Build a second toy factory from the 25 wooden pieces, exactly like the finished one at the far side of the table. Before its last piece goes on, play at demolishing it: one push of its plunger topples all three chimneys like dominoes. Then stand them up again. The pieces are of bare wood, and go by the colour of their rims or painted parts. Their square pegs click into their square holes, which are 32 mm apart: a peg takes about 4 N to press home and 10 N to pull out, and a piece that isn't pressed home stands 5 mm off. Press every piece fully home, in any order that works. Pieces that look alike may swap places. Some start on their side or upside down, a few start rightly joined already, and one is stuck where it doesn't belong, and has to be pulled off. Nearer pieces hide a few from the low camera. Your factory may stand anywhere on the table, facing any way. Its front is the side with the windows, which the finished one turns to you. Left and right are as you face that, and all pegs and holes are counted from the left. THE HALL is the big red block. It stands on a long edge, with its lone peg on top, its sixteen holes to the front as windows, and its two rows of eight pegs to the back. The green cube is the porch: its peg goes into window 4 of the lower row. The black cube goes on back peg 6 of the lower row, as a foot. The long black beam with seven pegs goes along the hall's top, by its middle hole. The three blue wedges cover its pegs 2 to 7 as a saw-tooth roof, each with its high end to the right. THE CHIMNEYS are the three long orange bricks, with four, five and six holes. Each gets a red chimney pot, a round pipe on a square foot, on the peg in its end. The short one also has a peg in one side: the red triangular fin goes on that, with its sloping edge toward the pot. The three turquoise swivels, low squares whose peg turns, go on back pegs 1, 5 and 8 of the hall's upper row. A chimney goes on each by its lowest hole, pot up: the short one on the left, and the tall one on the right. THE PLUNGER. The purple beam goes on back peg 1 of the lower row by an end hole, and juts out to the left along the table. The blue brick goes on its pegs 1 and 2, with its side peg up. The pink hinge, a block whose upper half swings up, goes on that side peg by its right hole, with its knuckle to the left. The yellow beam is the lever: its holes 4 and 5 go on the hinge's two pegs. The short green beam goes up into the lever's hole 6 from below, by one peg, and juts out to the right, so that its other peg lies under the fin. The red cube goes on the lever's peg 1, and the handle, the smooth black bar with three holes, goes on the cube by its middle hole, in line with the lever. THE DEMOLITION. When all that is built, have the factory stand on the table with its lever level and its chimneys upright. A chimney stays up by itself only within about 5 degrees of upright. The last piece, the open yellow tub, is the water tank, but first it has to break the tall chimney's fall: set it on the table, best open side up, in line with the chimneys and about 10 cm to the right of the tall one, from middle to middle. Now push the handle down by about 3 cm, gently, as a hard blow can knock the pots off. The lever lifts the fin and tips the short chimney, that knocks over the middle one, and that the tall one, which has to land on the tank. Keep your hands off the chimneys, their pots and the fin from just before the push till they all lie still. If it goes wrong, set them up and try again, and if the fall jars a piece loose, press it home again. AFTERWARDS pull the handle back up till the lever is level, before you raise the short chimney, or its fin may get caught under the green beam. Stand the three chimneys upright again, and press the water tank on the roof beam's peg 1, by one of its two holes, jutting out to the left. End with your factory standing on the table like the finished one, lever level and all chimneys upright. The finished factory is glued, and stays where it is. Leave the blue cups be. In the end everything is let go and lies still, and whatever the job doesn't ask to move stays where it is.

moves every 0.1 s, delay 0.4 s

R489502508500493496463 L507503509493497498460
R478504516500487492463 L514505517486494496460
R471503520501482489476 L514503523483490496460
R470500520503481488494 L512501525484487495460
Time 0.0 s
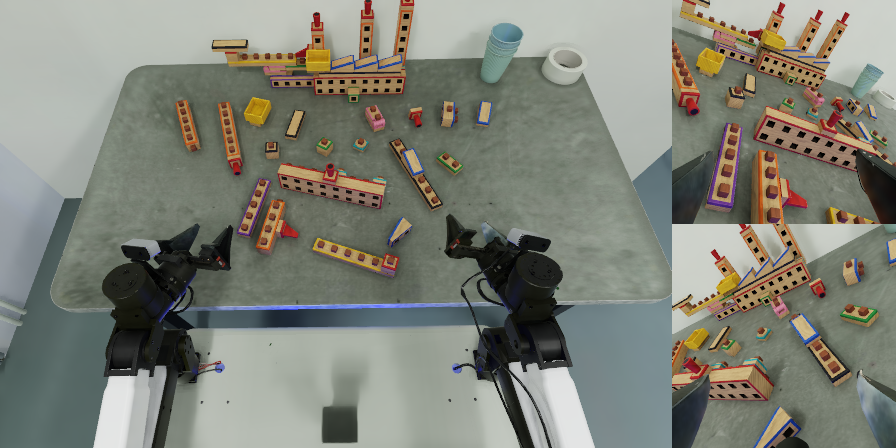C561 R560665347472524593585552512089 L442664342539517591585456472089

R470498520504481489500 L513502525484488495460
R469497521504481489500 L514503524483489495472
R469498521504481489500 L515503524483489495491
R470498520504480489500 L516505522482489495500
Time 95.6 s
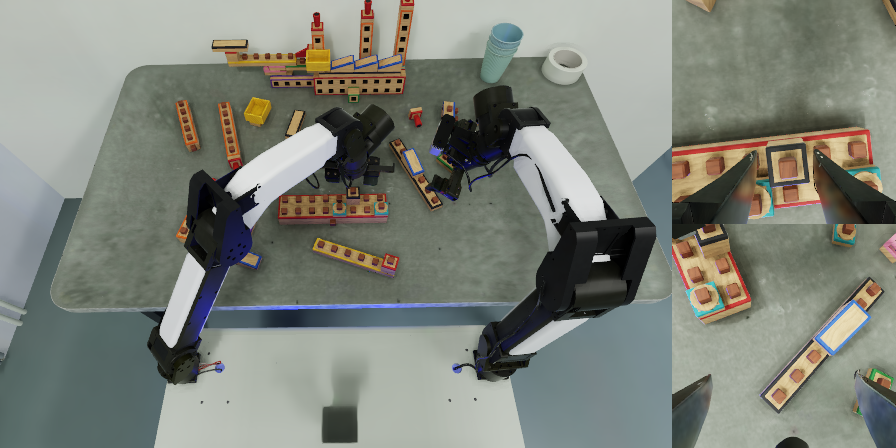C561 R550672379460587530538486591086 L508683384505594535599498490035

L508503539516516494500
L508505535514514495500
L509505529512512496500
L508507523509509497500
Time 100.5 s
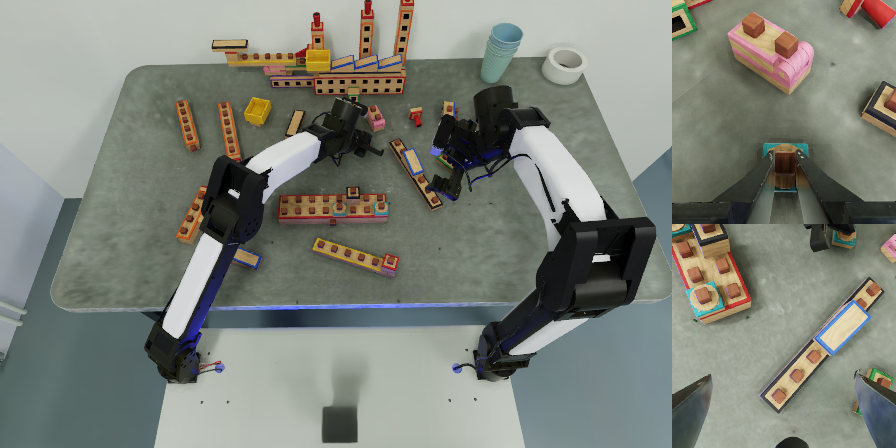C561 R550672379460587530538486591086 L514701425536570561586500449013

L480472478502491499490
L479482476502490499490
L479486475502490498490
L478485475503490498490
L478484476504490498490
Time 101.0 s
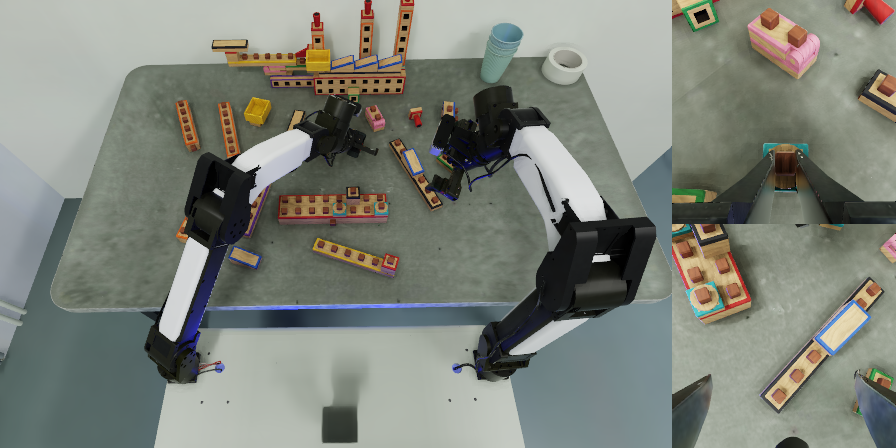C561 R550672379460587530538486591086 L508694419532572561588500453013

L486487486504493498490
L486488485504492498490
L482488480503491498490
L477486475503490499490
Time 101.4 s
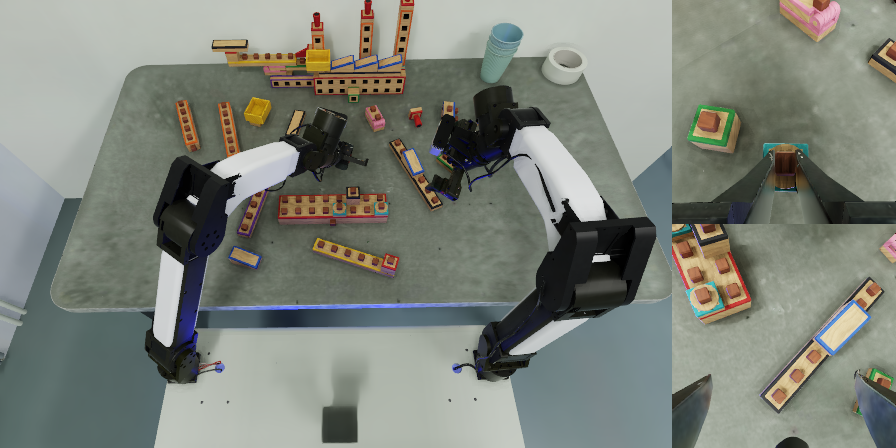C561 R550672379460587530538486591086 L500692407525573563593500464013

L486487485503493498490
L485488485503492499490
L481489479503491499490
L476487474503490499490
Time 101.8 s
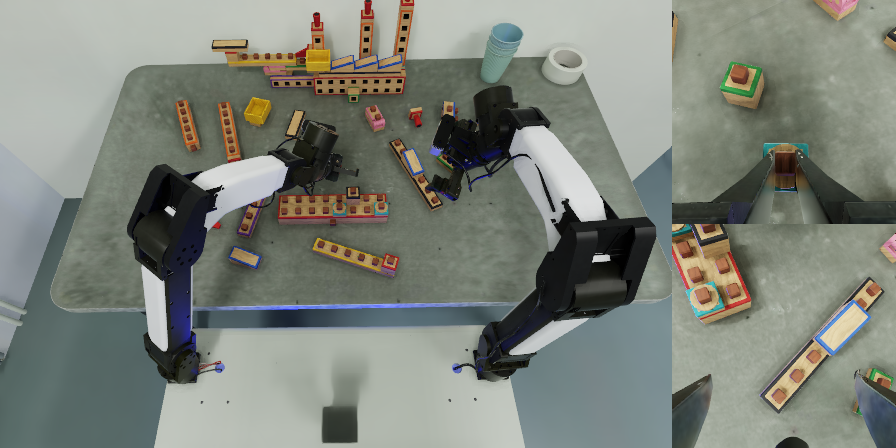C561 R550672379460587530538486591086 L493690398519573566596500472013

L484489484503493499490
L484491483502492499490
L480491478502491499490
L475489473502490499490
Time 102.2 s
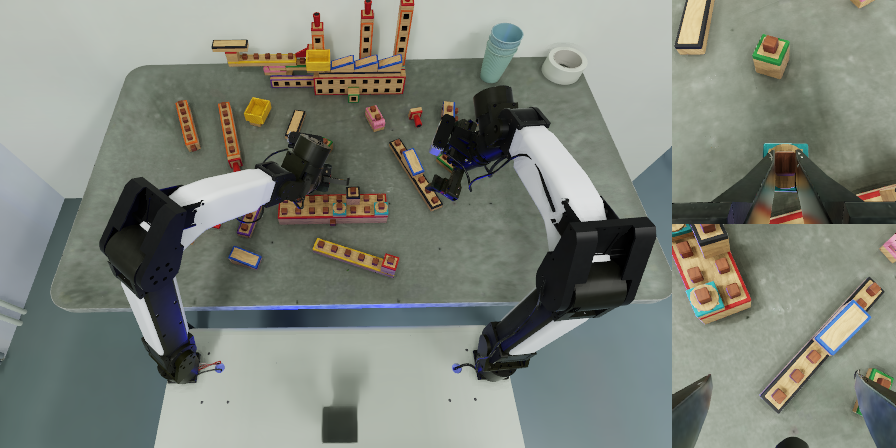C561 R550672379460587530538486591086 L486687389513573568598501481013

L484490484503493499490
L485494486502493499490
L485496485502493499490
L484495484502493499490
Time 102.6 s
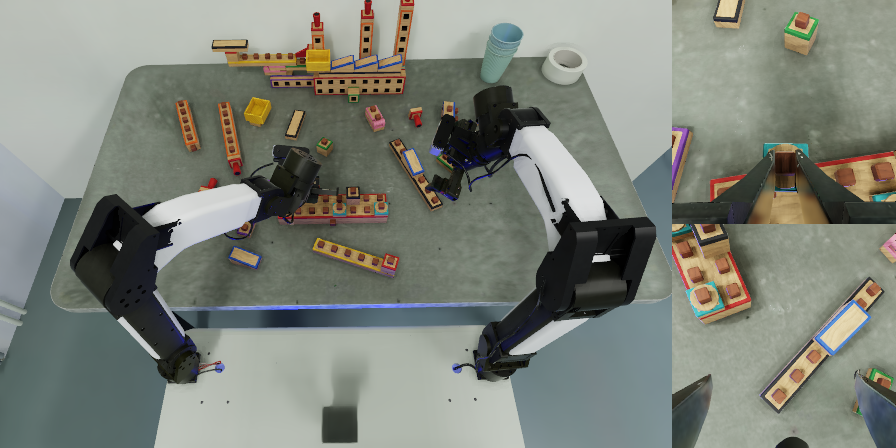C561 R550672379460587530538486591086 L479686380507573569599500490013

L487494487503494499490
L490494490503495500490
L493497497503496500490
L496499501502497500490
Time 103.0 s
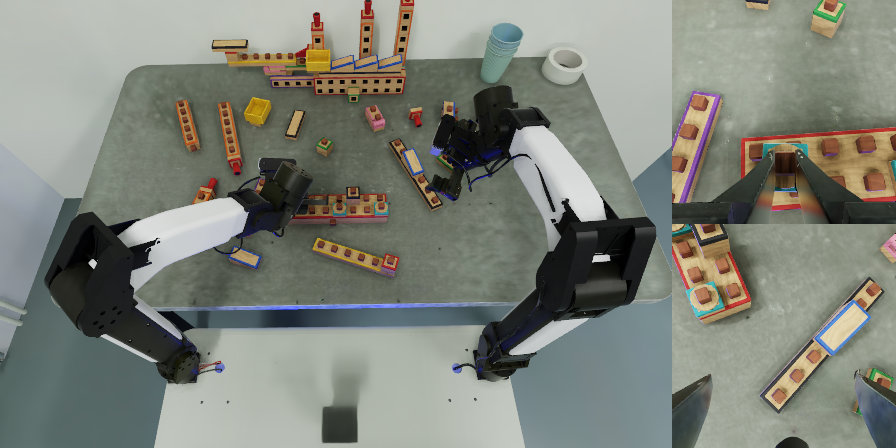C561 R550672379460587530538486591086 L474685373502573569600500497013

L498500503503499499490
L497501505503499499490
L497501505503499499490
L499500505
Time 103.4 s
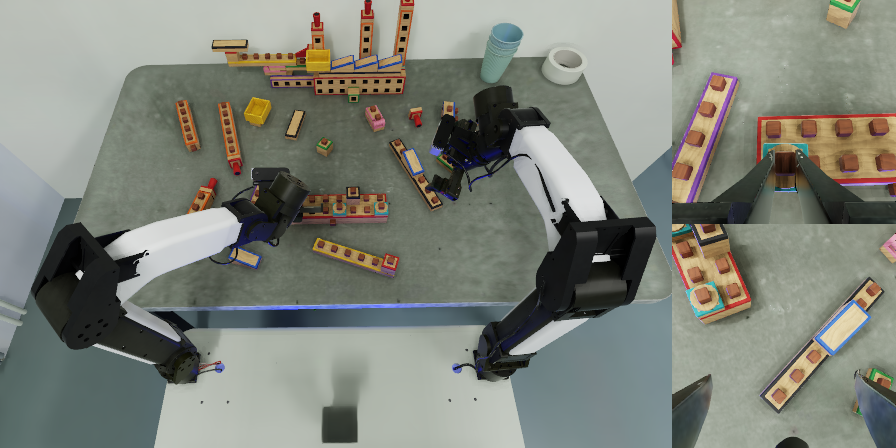C561 R550672379460587530538486591086 L471685369499573569600501501013

L499501504
L499501504
L500499503
L501497503
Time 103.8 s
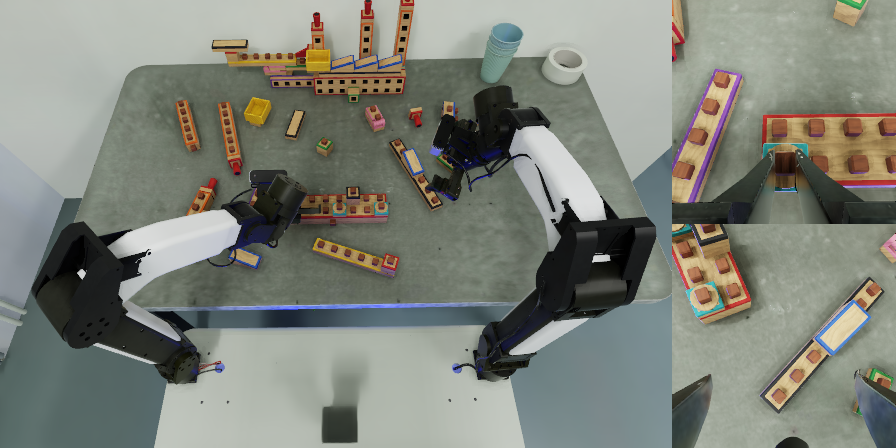C561 R550672379460587530538486591086 L470687369498572569600500502013

L502496503
L502496503
L501496502
L501496502
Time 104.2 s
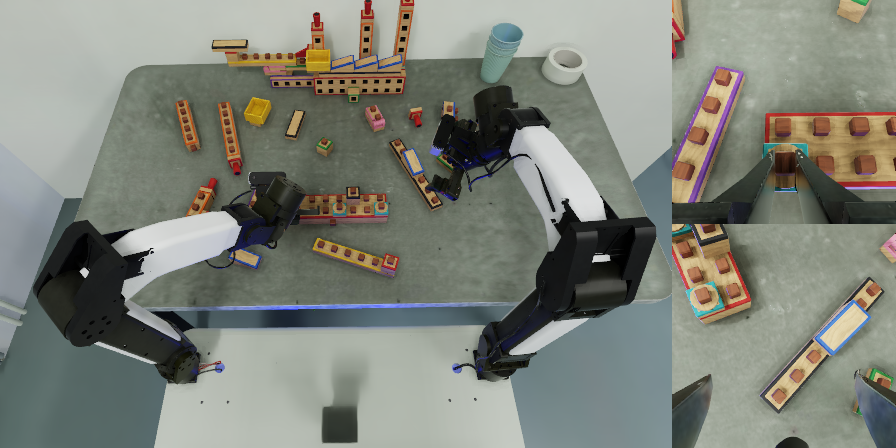C561 R550672379460587530538486591086 L469689369498572569600500502013

L501496502
L500497502
L500498501
L500498501
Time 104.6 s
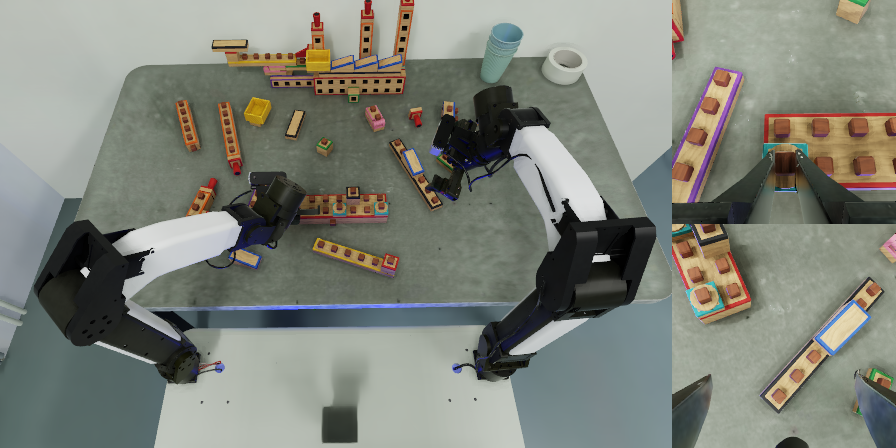C561 R550672379460587530538486591086 L469689370499572570600500502013

hold
hold
hold
L499501500
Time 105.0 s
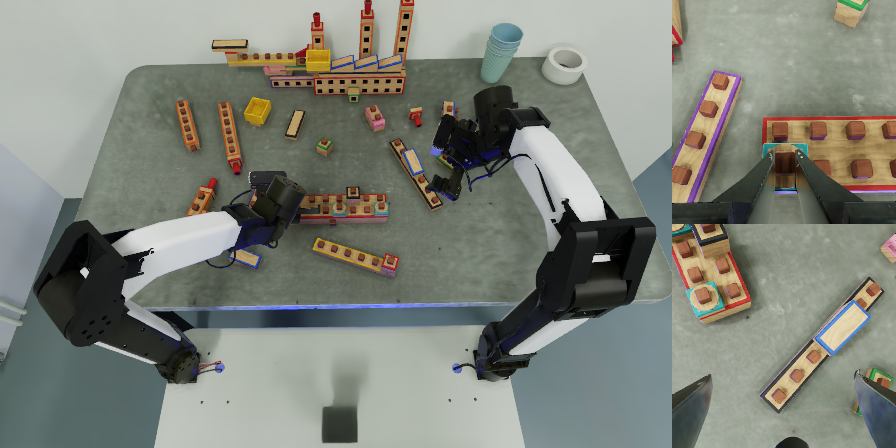C561 R550672379460587530538486591086 L469688370499571570600499502013

L498502500499500500490
L498504500
L497506499498500501490
L499505499
L499505499
L500504499
L500504499
L500505499
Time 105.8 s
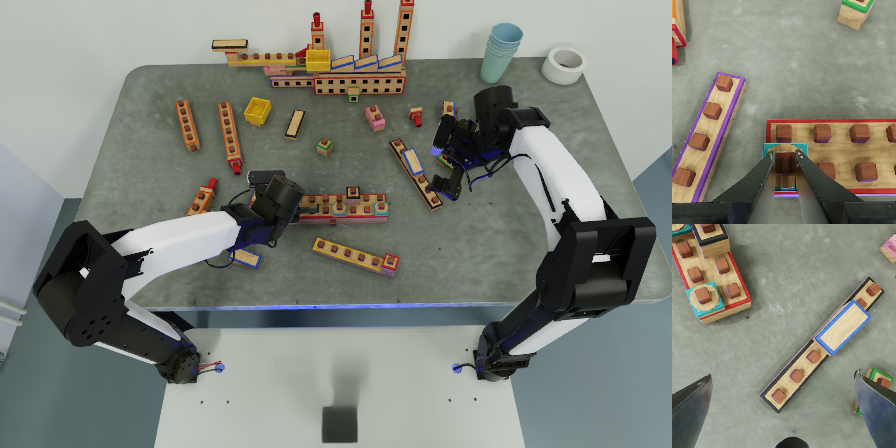C561 R550672379460587530538486591086 L468688370498571571600500503013

L500506499
L500506499
L501506499
L501506500
L501506500
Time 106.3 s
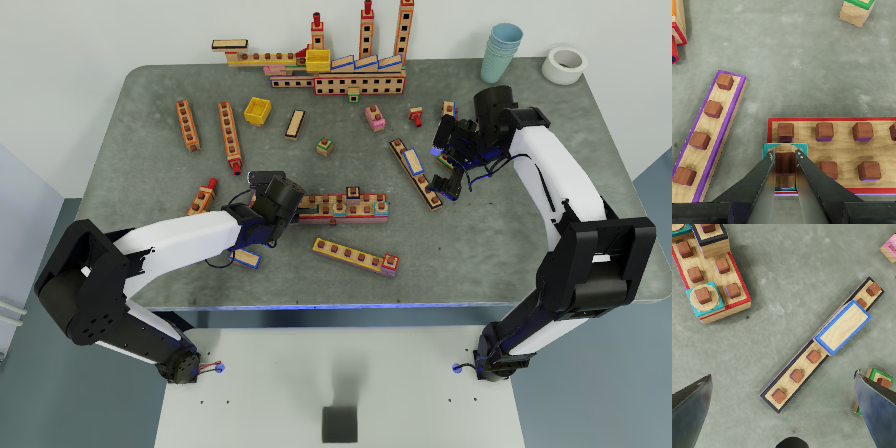C561 R550672379460587530538486591086 L468689370498571570600500503013

L501505500
L501504500
L500505498
L499507497498500500490
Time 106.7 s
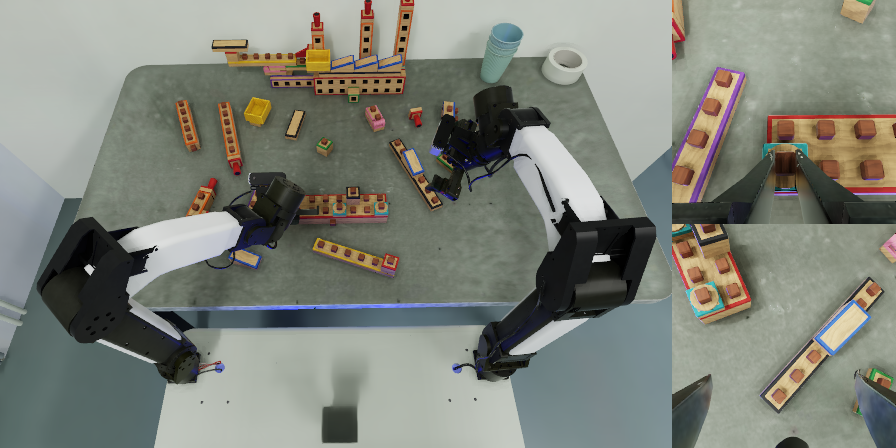C561 R550672379460587530538486591086 L468690371498571570600501503013

L499508496497500501490
L499509496497501501490
L498510495496501501490
L498511494496501501490
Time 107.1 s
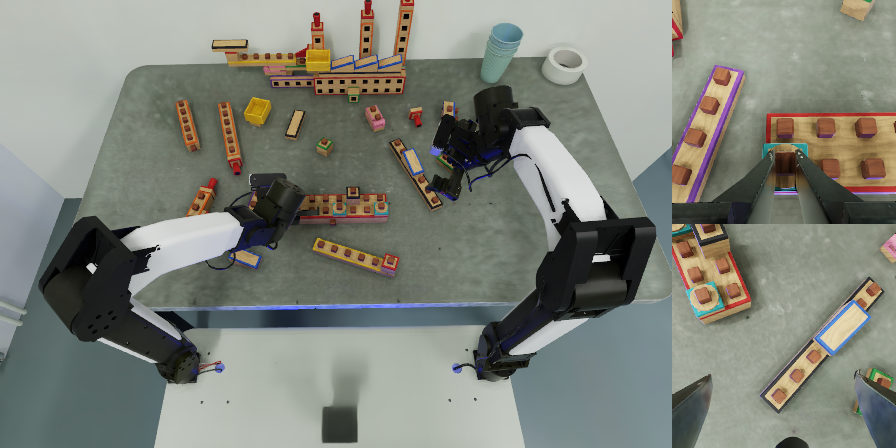C561 R550672379460587530538486591086 L468691370498571570600500503013

L498513493495501501490
L498514493495501502490
L497515492495501502490
L496515491494501502490
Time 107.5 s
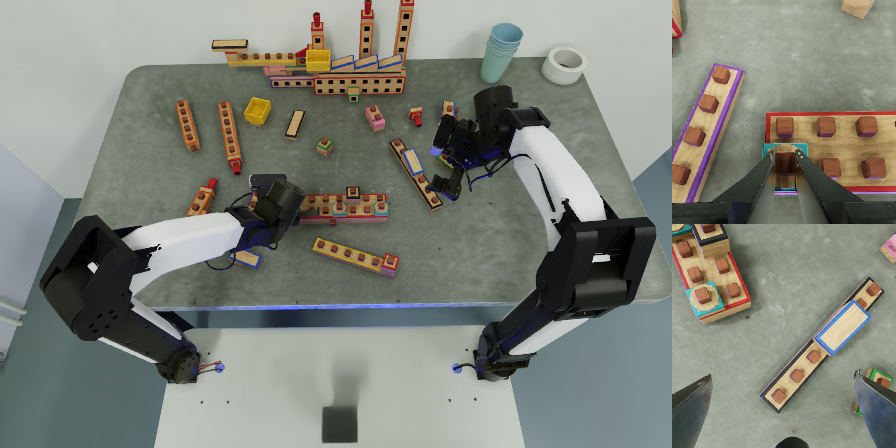C561 R550672379460587530538486591086 L468692370498572570600501502013

L497516490494501502490
L496516490493501502490
L496517489493502503490
L495520487492502503490
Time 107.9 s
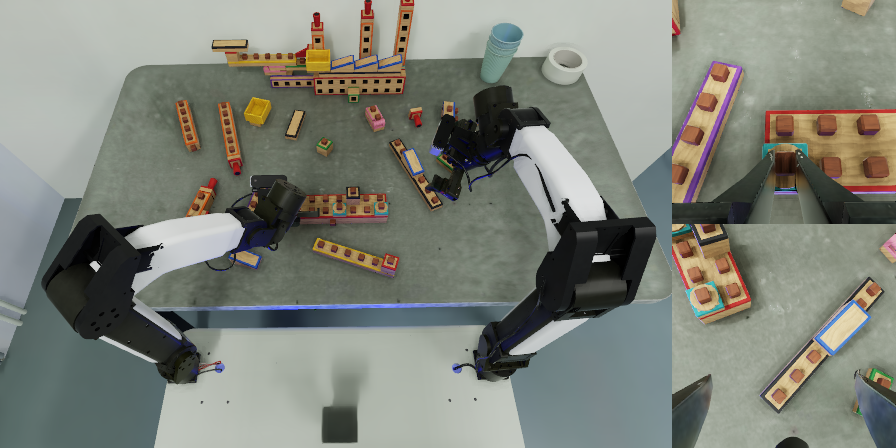C561 R550672379460587530538486591086 L468693370498572569600501502013

L500500500500500500490
hold
L499502499
L498504498
R505505511503507502477 L499504498499500501524
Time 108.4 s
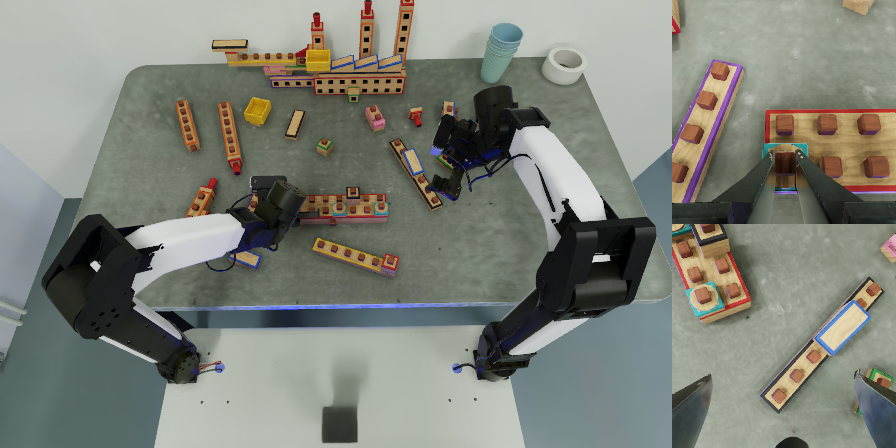C561 R550672379460587530538486591086 L468693370498572570600500503013

R509510523505514505477 L499503498499500501524
R512512530507519506487 L499489492499500501519
R512511531507520507500 L499474488
R508507522505514505500 L499474491
R508506520504513504500 L499473492
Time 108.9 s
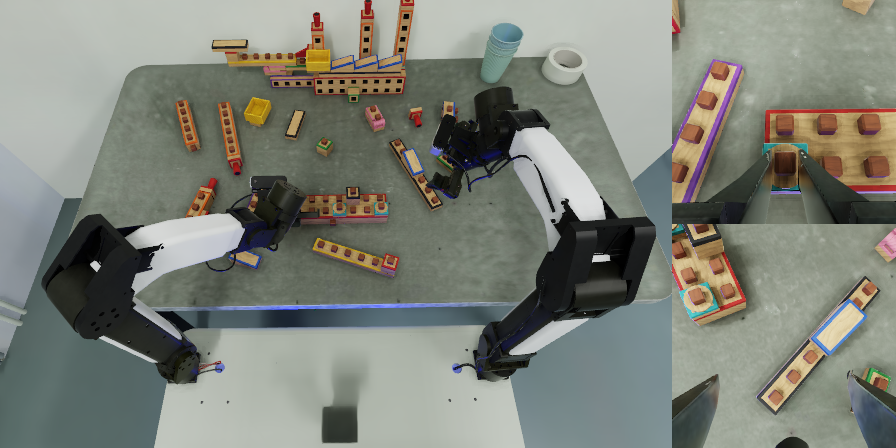C561 R550673381460586533542485590071 L468693370498572569600501503024

R508508521504514505500 L498470491
R510510521504514505500 L499466493
R511510525506516505500 L498481495
R512511529507519506500 L498495497
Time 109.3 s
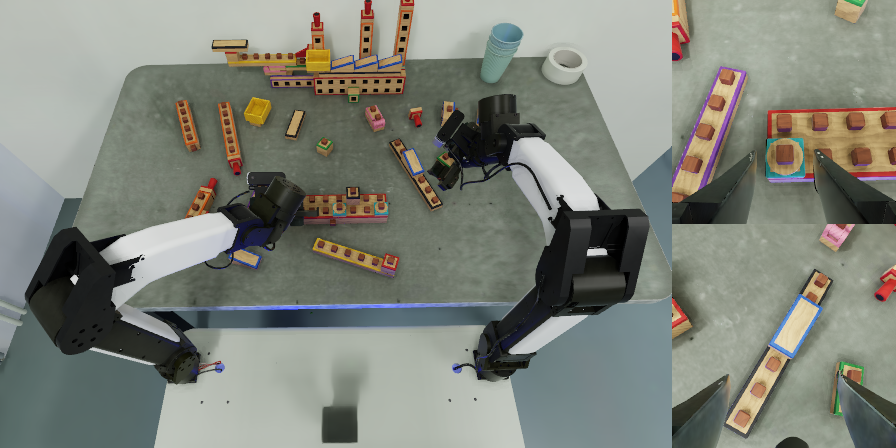C561 R554677390463580547560482578064 L468686367498572569600502502035

R514512532508521507500
R515511533508521507500 L500498500
R515510533508522507500 L500498501
R515511532508522507500 L500498501
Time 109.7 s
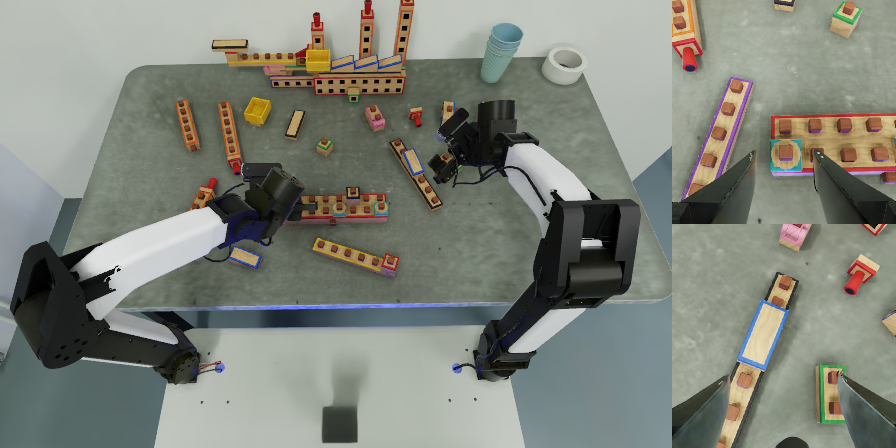C561 R556680398467575557573482566064 L468677365498573569600502502035

R514512532508522508500 L500498501
R514511532508521508500 L500498501
R514510531508521507500
R514508532509521507500
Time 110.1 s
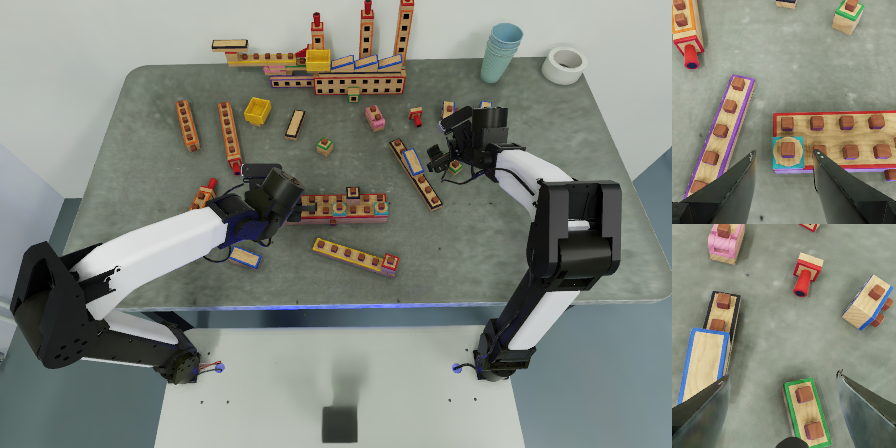C561 R560685408476569569587483547064 L468677364497573568600502502035

R513508532509521507500
R513508530508519507500
R510505522507515505500
R508504517505511504500
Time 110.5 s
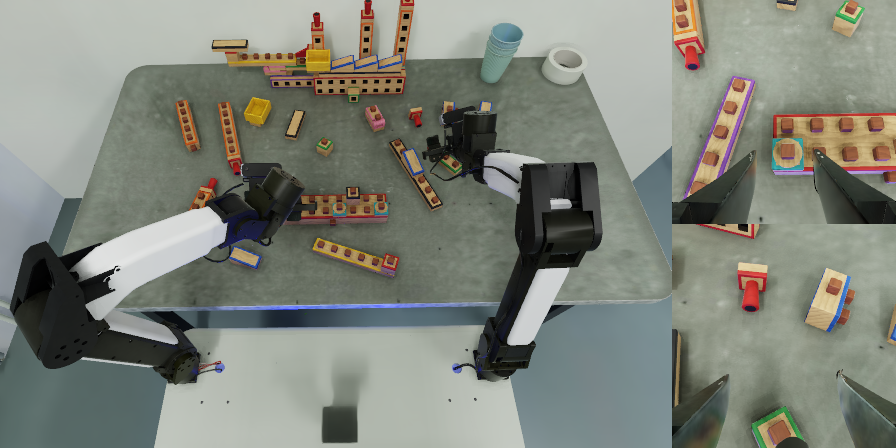C561 R566691421491561579597489519064 L468677365497573569600502503035

R506504516504508503500
R505505515503507502500
R505504512503506502500
R504503509503506501500
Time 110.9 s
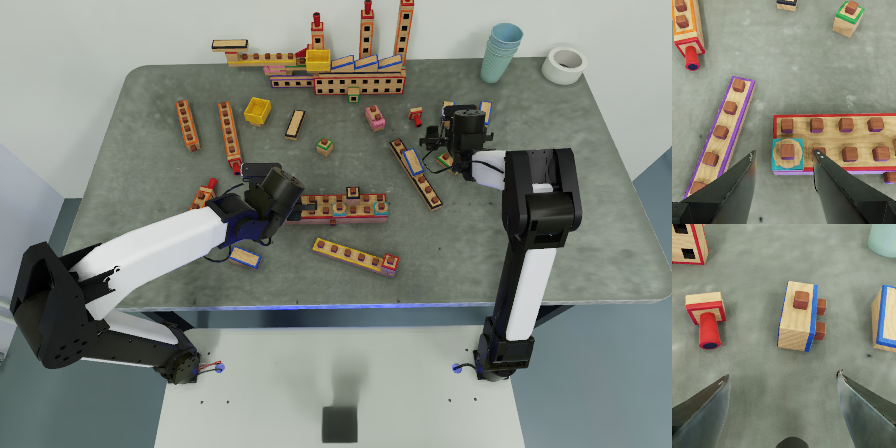C561 R569695430503555584600495499064 L468676365497573569600502503035

R503503508502505501500
R503503508502505501500
R503503508502504501500
R503504508502504501500
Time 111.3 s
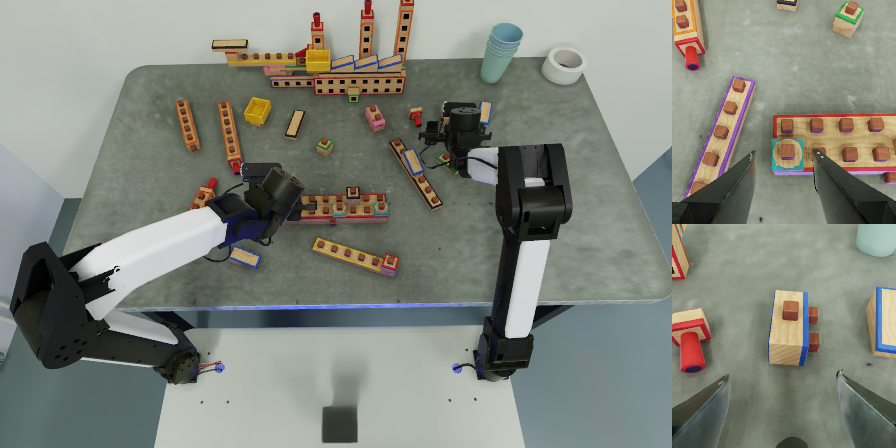C561 R570697435508552585600498492064 L468676365497572569600502503035

R502502506502503501500
R502501503
hold
hold
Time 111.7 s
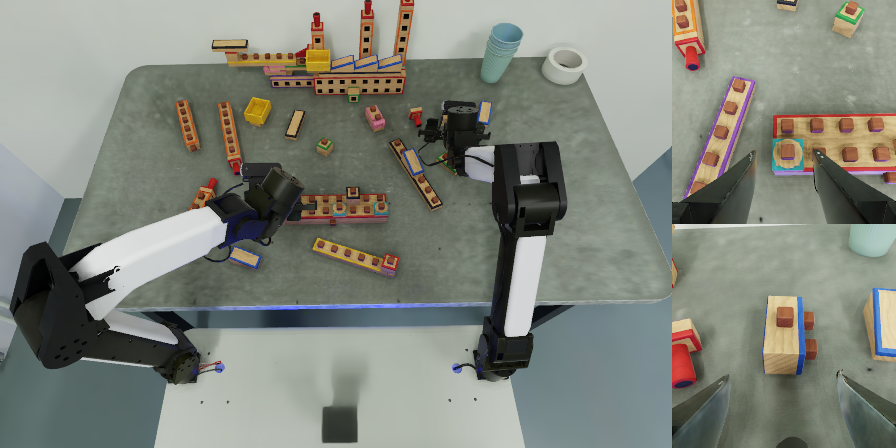C561 R571698437511551585599499488064 L468676365497572569600502503035

hold
hold
hold
hold
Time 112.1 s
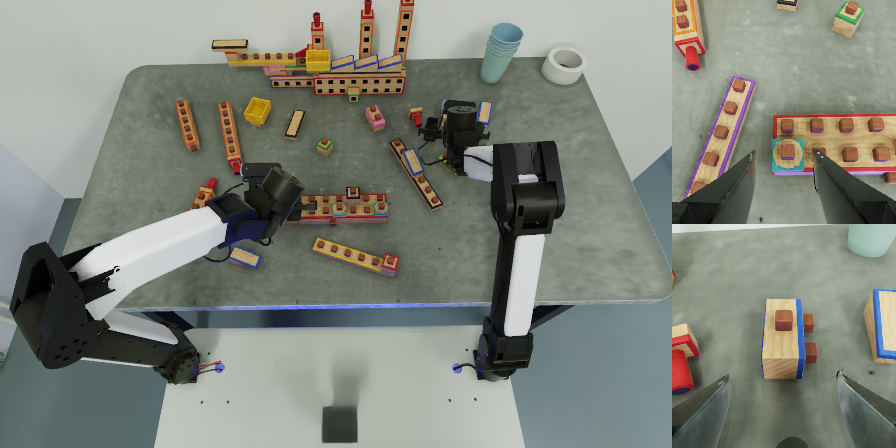C561 R571698438511551586599500487064 L468676365497572569600502503035

hold
hold
R502504507
R503508515
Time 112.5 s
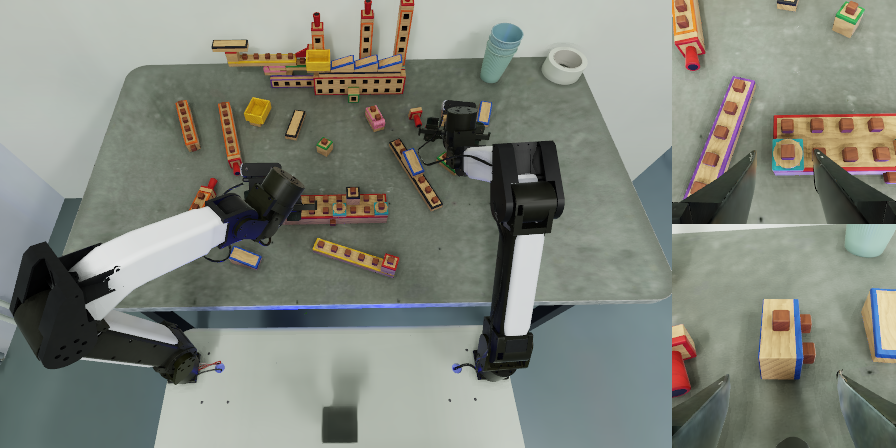C561 R572699438512550586599500486064 L468676365497572569600502503035

R505511516
R506511513
R505509511
R503506506
R503505504
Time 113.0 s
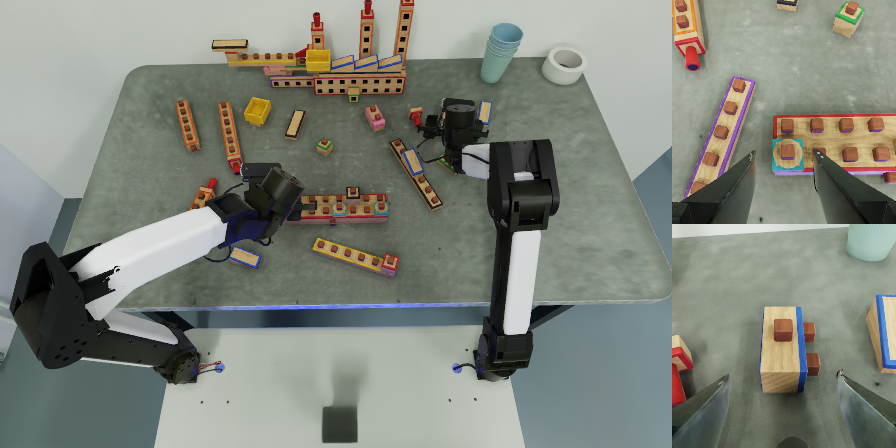C561 R572700442512549586599500486064 L468676365497572569600502503035

R503505505
R503506506
R502507506
R502507505
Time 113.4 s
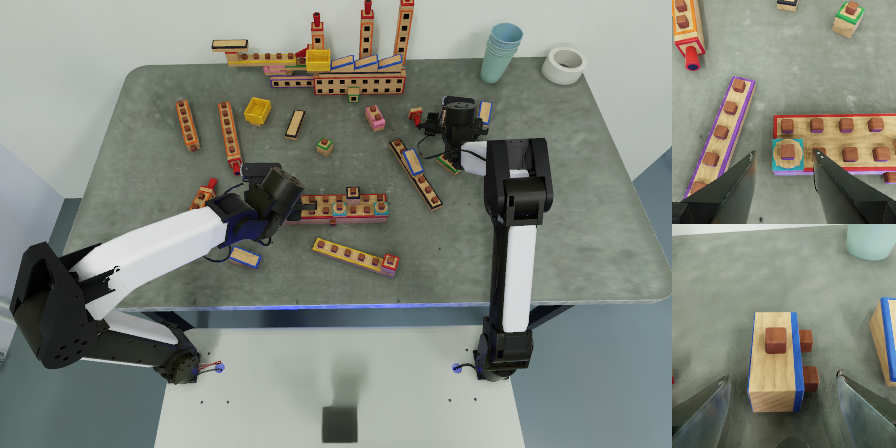C561 R574702446513549586599500484064 L468676365497572569600502503035

R502506504
R502504502
R501503500
R501503499499498500460
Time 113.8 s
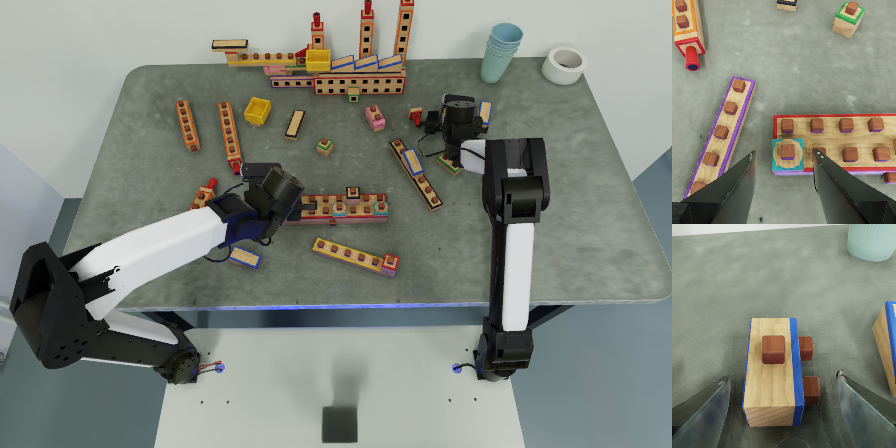C561 R574704449514549586599500484064 L468676365497572569600502503035

R501503499499498500460
R501503499499499500460
R501503499499499499460
R501502499499499499460
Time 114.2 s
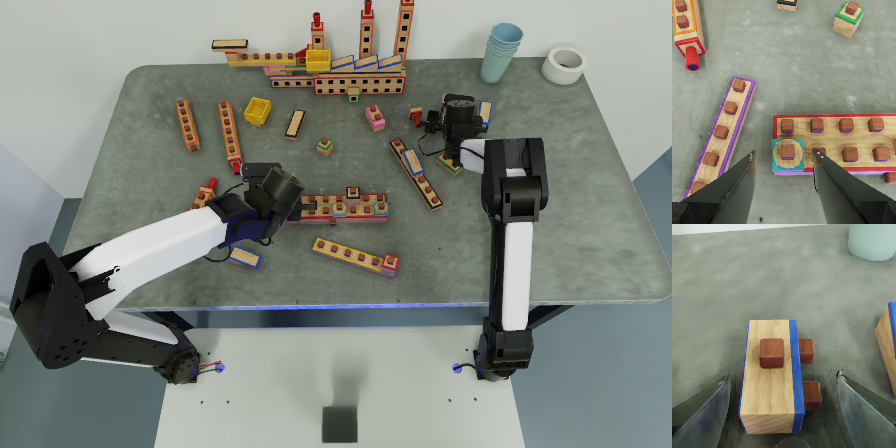C561 R575704450514549586599500484064 L468676365497572569600502503035

R501502499499500500460
R501502499
R500502499
R500502499
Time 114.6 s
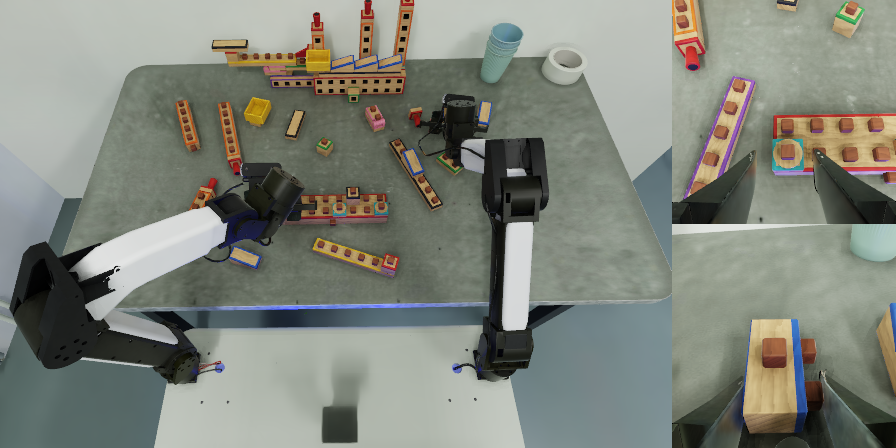C561 R575704450513549586599500485043 L468676365497572569600502503035

R500502499
R500502499
R500502499
R500502499
R500502499
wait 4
L501498498497505501517
L502496495494510501517
L503497494493512501510
L502500495495509501500
L502502496497505501500
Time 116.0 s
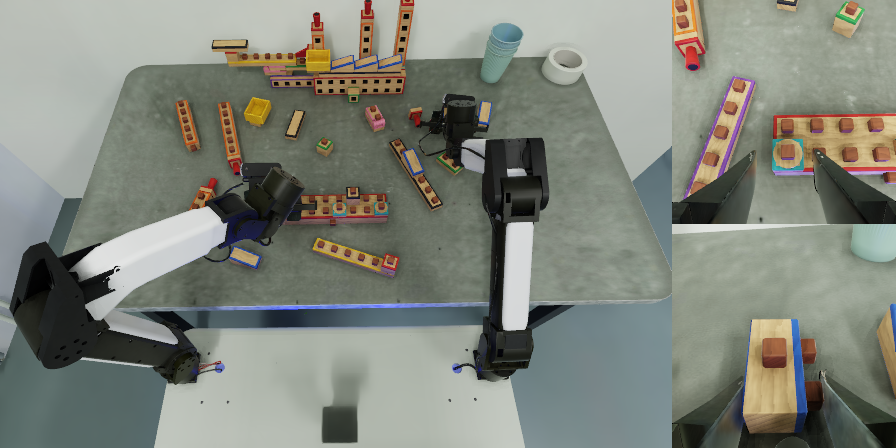C561 R575704450512549586599500486043 L468676365497573569600502502039

L501502497
L501501498
L502501498
L501502498
